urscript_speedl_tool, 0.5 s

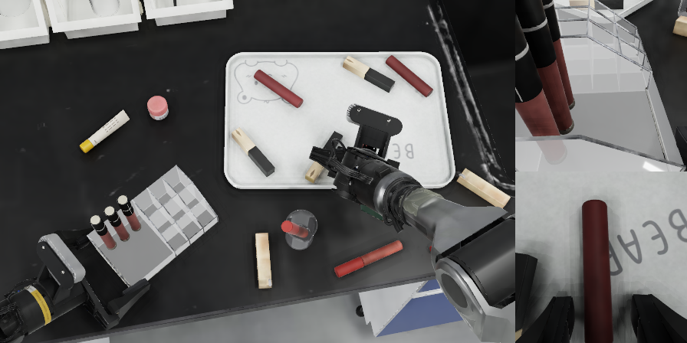R 169 948 439, 18 87 46, 94 -1 -34, 35. L -210 942 281, 68 41 60, 66 -1 -75, 93. Camera 968, 0 91 41, 100 0 0

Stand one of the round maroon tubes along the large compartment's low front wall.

speedl(in_tool([0.000, -0.001, 0.000, 0.00, 0.01, 0.00]), a=5) # right
rq_move(232) # right
speedl(in_tool([0.000, 0.000, 0.000, 0.00, 0.00, 0.00]), a=5) # left
rq_move(40) # left
